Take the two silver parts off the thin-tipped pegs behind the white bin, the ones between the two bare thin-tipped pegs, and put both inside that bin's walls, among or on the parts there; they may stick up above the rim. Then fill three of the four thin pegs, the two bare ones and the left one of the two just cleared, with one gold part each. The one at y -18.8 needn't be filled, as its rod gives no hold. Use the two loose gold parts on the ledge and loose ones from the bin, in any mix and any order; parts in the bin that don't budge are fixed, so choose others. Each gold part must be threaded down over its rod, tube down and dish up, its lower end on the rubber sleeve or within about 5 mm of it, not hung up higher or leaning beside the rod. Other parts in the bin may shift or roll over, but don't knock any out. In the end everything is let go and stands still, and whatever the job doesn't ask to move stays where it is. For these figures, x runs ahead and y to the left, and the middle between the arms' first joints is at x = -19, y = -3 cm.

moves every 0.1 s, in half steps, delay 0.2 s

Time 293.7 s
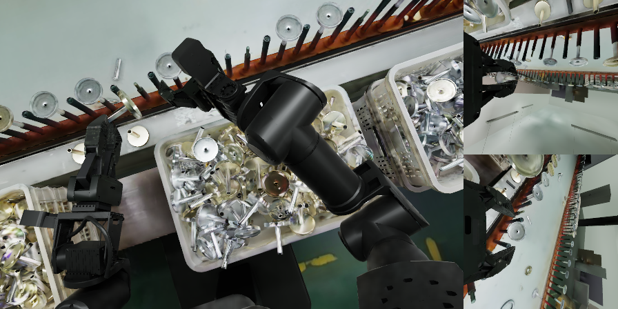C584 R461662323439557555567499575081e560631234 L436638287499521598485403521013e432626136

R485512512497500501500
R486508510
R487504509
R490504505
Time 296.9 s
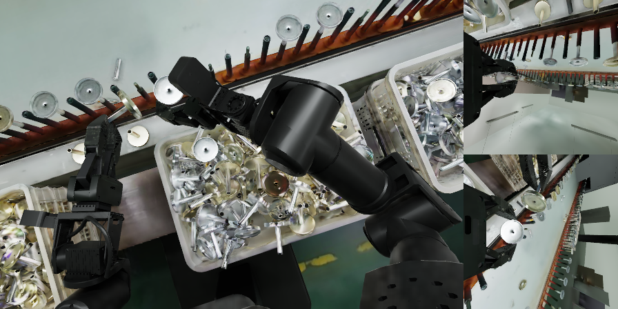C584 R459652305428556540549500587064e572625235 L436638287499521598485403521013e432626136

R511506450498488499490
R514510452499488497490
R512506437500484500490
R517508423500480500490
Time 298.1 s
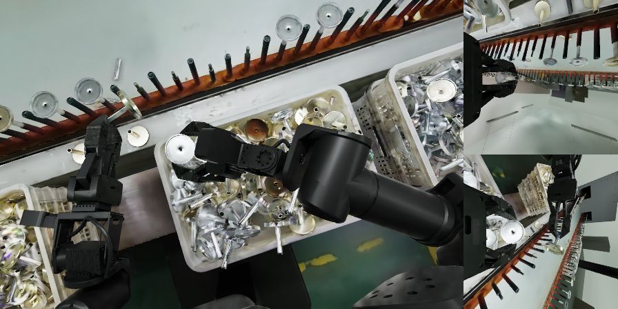C584 R465657273420557518521500598064e593613227 L436638287499521598485403521013e432626136

R508522472498492499490
R506516480499494497490
R506514483
R503508488500496500490
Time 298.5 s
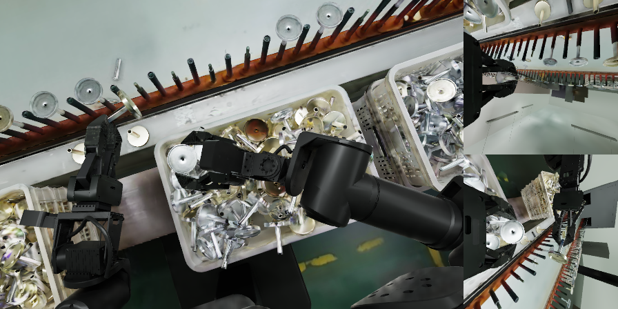C584 R466661267419557513515500599064e595610226 L436638287499521598485403521013e432626136

R503508488
R505510489500496500490
R503510488
R505510489499496497490
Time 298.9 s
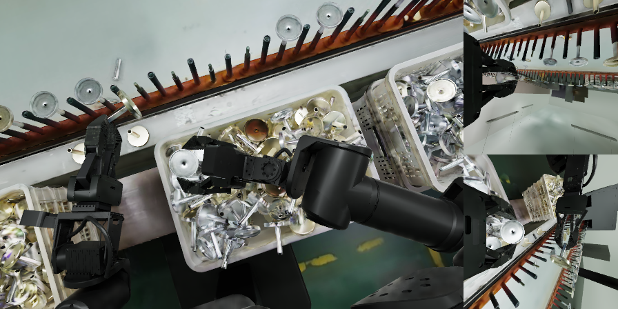C584 R466662265418556511513500599064e596610226 L436638287499521598485403521013e432626136

R504506491
hold
hold
hold
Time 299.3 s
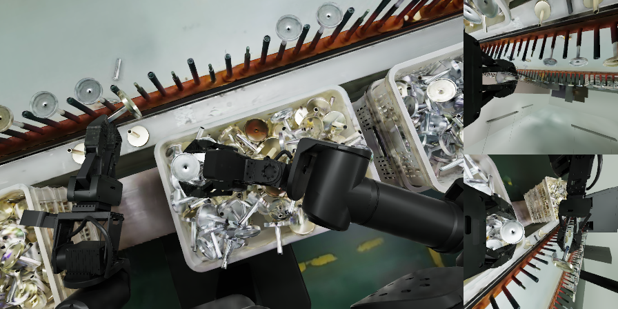C584 R467663263419557510512500599064e596609226 L436638287499521598485403521013e432626136

hold
R500504500
R503508499
R504512500
R506514499
R507516497
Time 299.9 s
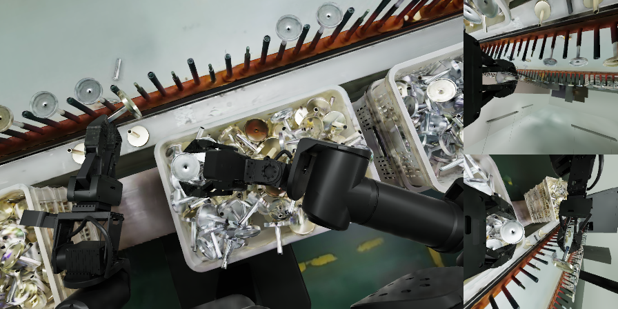C584 R467664264418557510511499599064e596609226 L436638287499521598485403521013e432626136

R507514497
R504510498
R501510498
R501512498
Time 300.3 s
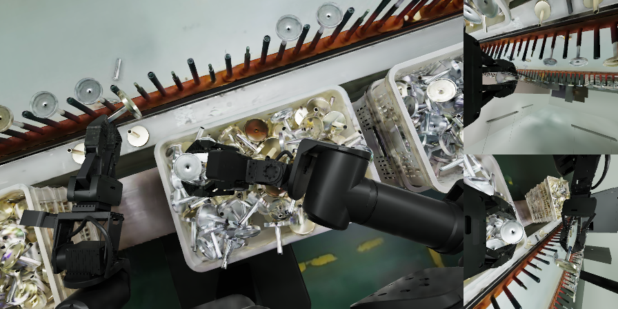C584 R468666264419557510511499599064e597609226 L436638287499521598485403521013e432626136

R501514498
R498514499
R499514497
R498512499
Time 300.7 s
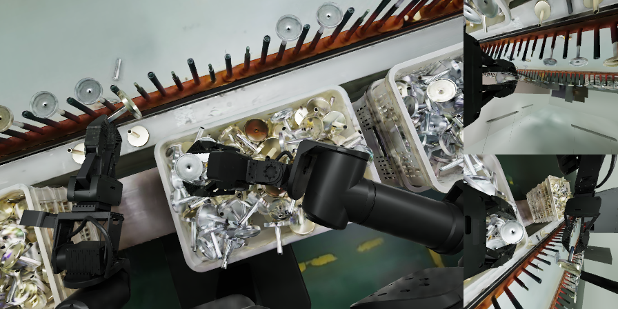C584 R468668264419558510511499599064e597609225 L436638287499521598485403521013e432626136

R500512500
R498512499
R500512500
R498512499
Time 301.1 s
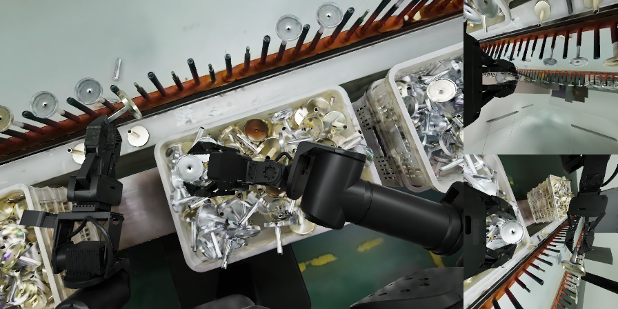C584 R468671263419558510511499599064e596610225 L436638287499521598485403521013e432626136

R500512500
R498512499
R500512500
R498512499
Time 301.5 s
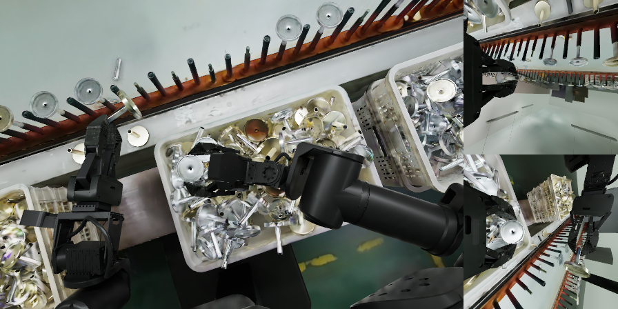C584 R468673263419558510511499599064e596610224 L436638287499521598485403521013e432626136

R497512501
R497512501
R499512502
R500512500
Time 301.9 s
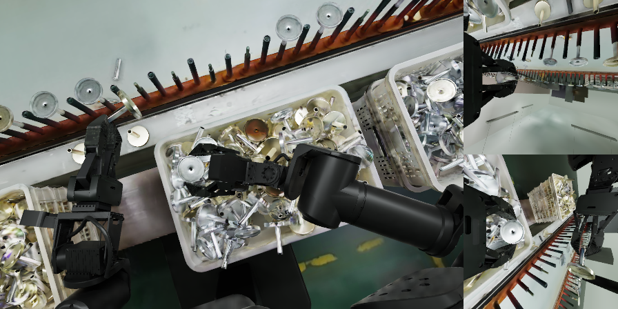C584 R468675263419558509511500599064e595611224 L436638287499521598485403521013e432626136

R498512499
R498512499
R498512499
R499506502
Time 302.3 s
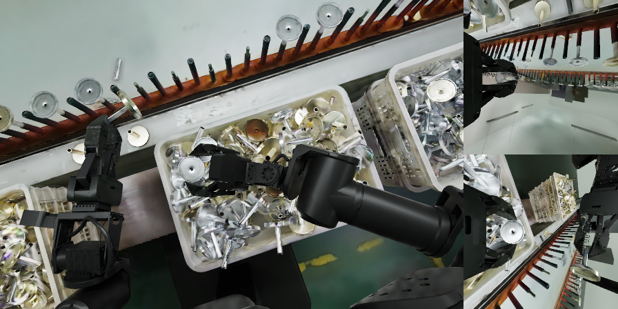C584 R468677263419558510511499599064e595612224 L436638287499521598485403521013e432626136

hold
hold
hold
hold
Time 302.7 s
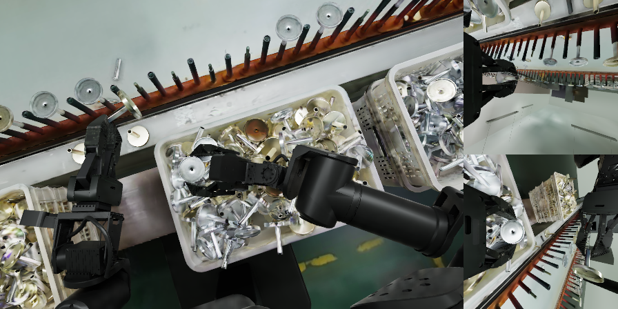C584 R468678263419558509511500599064e594612224 L436638287499521598485403521013e432626136

R500500500501500503519
R500500500501500503519
R503504499500500500515
R503502499499500497507
R503488499
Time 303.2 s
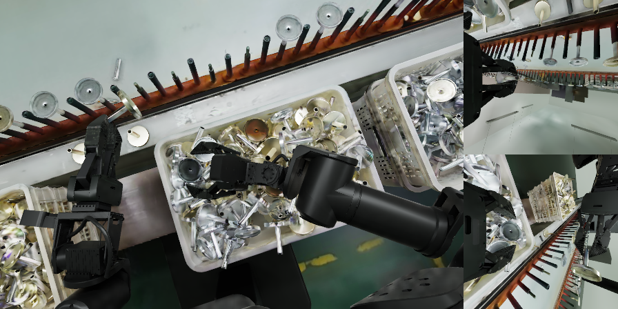C584 R468678263418556510511499599077e594612223 L436638287499521598485403521013e432626136

R501472498
R502458504498502503500
R504456505494506506500
R501460510486512507500
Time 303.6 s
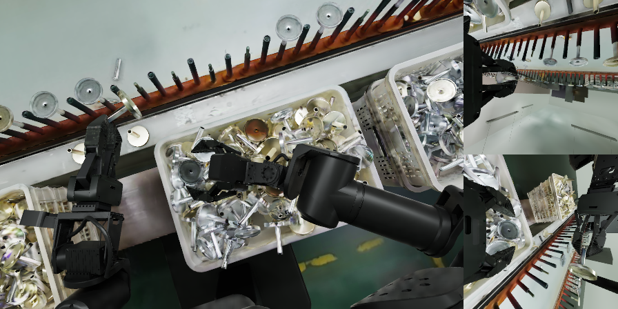C584 R468673263418556509512501599081e595611224 L436638287499521598485403521013e432626136

R497468512479516510500
R493470519476520515500
R491472518472522518500
R491476521470524517500
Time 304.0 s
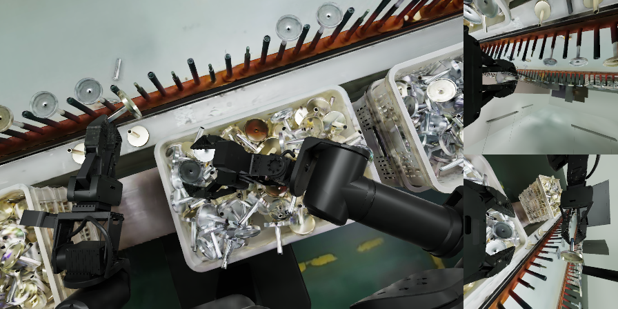C584 R467667265415552510519513597081e596611222 L436638287499521598485403521013e432626136

R491478521471524515500
R490478520471524515500
R491476518471522515500
R491476521470522517500
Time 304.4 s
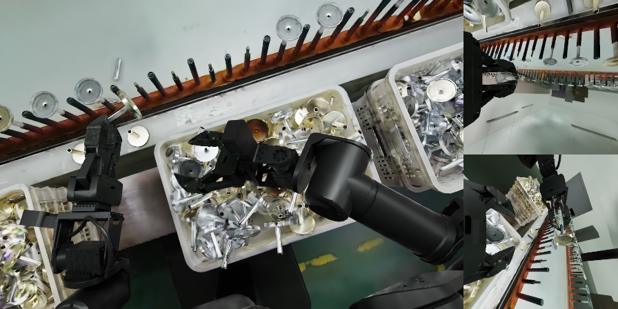C584 R465661269411544514531536588081e593614217 L436638287499521598485403521013e432626136

R491476521472524518500
R491478521471524515500
R491478518470522517500
R491476521472522518500
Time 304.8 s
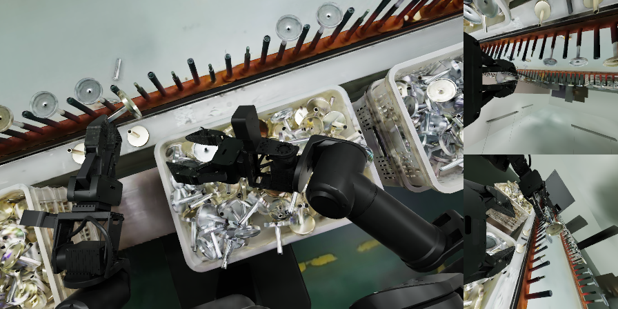C584 R463656273409536520539557572081e589618211 L436638287499521598485403521013e432626136

R491478518470524517500
R491476518471524515500
R491476518470522517500
R491476518470522517500
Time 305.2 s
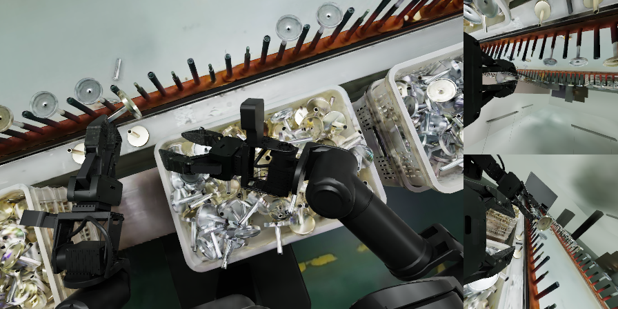C584 R461651277409530528541575552081e584622206 L436638287499521598485403521013e432626136

R491478518470522517500
R489476517470522517500
R491476518470524517500
R491474518470524517500
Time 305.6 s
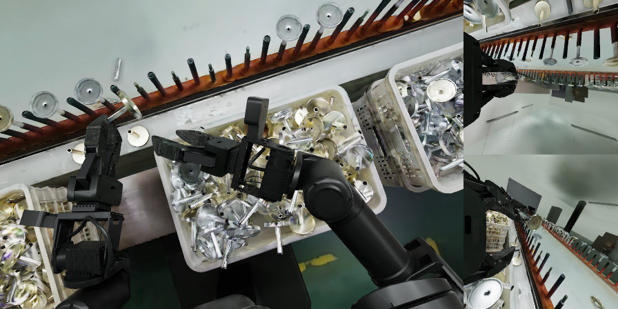C584 R459645281411526537536590525081e576626199 L436638287499521598485403521013e432626136

R489474517472522518500
R487472516472522518500e475506479
R487474513469522518500e483504486
R486474507470520517500
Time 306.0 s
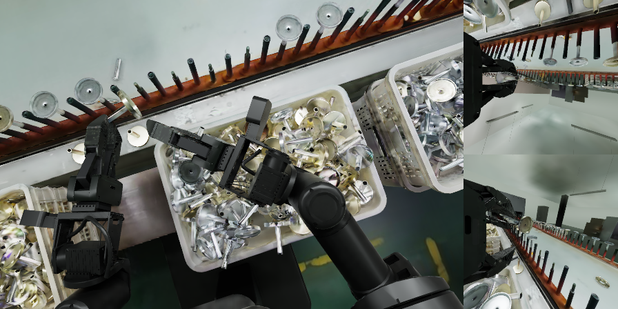C584 R457640286415524547527596500081e568628192 L436638287499521598485403521013e432626136

R486474510472520518500
R490480505482512512500e484504492
R496494500495504504500e507500507
R498500496
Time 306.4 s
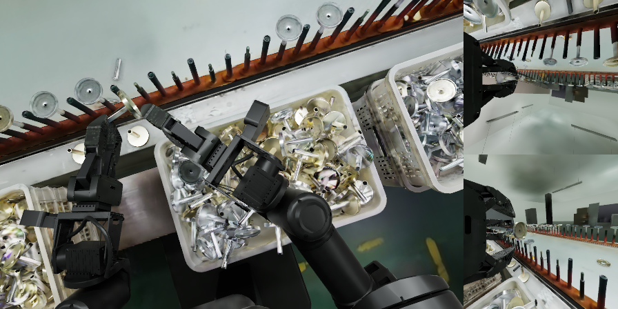C584 R455636288419524553516597481081e563629189 L436638287499521598485403521013e432626136

hold
hold
hold
hold
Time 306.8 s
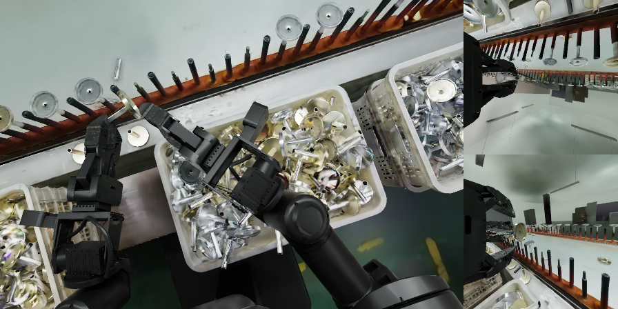C584 R455635287419524553515597480081e564629190 L436638287499521598485403521013e432626136

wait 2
R482506512
R469510523
R465508525e496516554
R479502515e517506551
R478504508
R479506510500496500500
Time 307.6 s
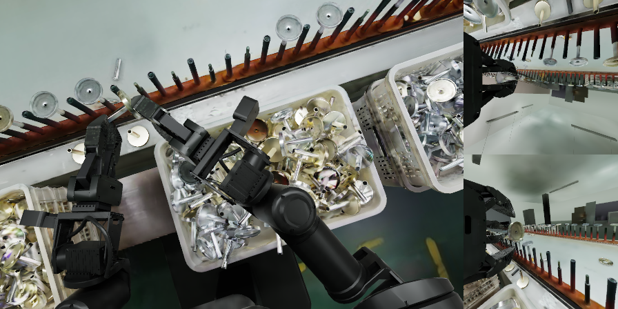C584 R450637291419524554515597480081e562631196 L436638287499521598485403521013e432626136

R482504512e502506534
R485502512e507502533
R487504506
R488504507
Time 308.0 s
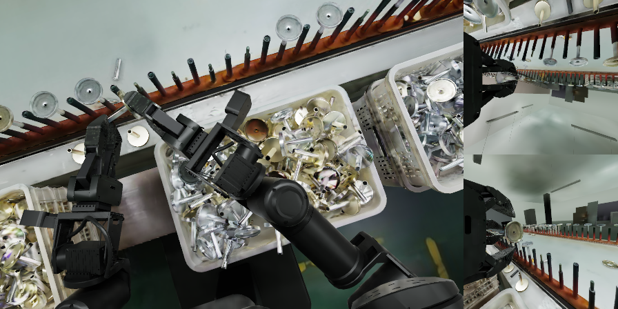C584 R446637293418524553516597480081e563632203 L436638287499521598485403521013e432626136

R490504508
R490502508e505500525
R490502505e509500527
R492502502500498500468
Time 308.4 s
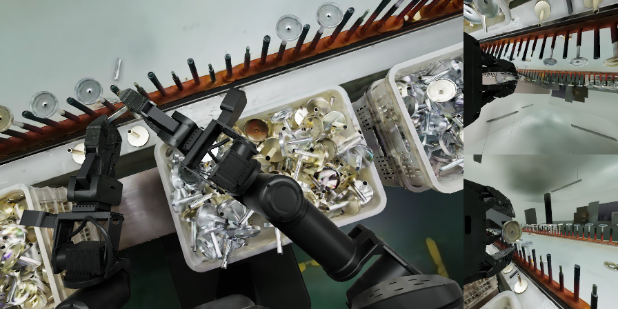C584 R445638295418524553516597480081e563633206 L436638287499521598485403521013e432626136

R497502501500500500468
R500502500500500500474
R500502500500500500487e506498506
R500502500500500500486
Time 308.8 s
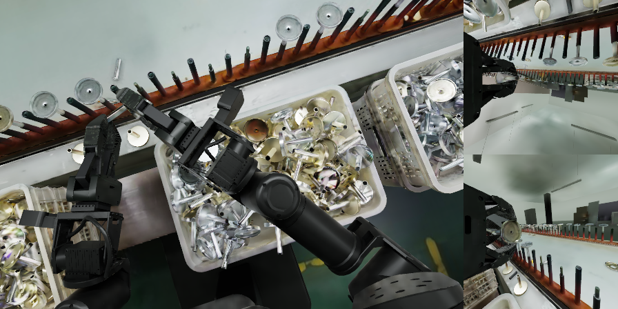C584 R443638295418524552516597480064e564633209 L436638287499521598485403520013e432626136

R500500500500500500486
hold
hold
L501500498500500500534
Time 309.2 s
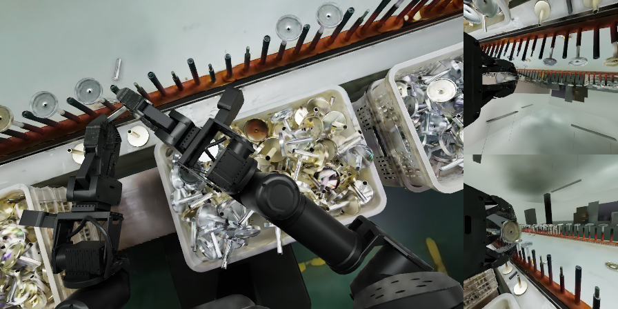C584 R443638295418524553516597480064e564632209 L436638287499521598485403521013e432626136

L501500498500500500534
L498500499500500500529e466500504
L497500501500500500513e456502505
R505504508504498498490e514496519 L486494484502500501505
R510506514509498494490e519494526 L471492467
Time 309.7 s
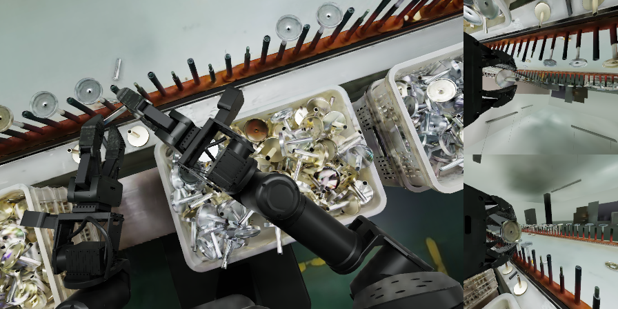C584 R443638295418524553516597480064e565632210 L436639286499522598485403521044e428625135

R507512519519496486490 L451504454497500508500
R500514519525496480490 L443512451496504514500e436452456
R494514517527494480490 L446522463493508522500e430456472
R490514512527494480490 L451532476490510530500
